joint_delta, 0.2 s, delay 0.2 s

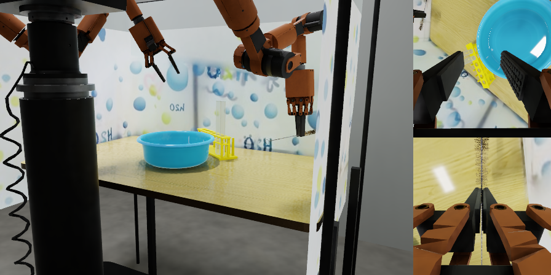R joints 142 -84 -73 -59 -16 111 -2, 537 -436 126, -4 -8 -100, -31 -95 9, 2. L joints 45 113 96 93 -10 -119 -53, 433 -19 300, 24 -43 -87, -41 77 -50, 47. Camera -532 -668 308, 87 46 -19, 47 -88 0

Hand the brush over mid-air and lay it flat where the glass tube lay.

R508490469321523681403498 L500500500500500500500501
